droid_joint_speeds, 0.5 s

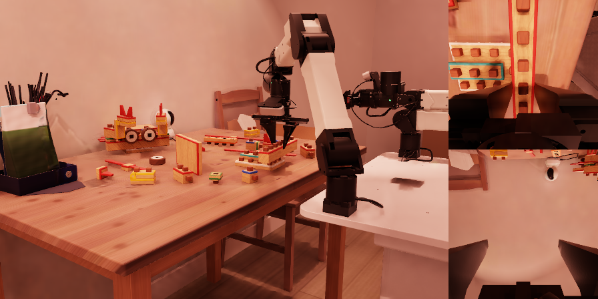R joints 0 1 1 -1 1 1, 246 -309 190, 100 -2 -5, 3 100 3, 88. L joints -45 125 104 -68 0 -140, 306 -2 76, 0 -1 -100, -100 -9 0, 31. Camera -296 1139 334, 56 -80 -21, -82 -58 0

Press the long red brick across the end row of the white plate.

[0.00, 0.00, 0.00, 0.00, 0.00, 0.00, 0.00, 0.02, 0.12, 0.16, -0.04, 0.00, 0.04, 0.78]
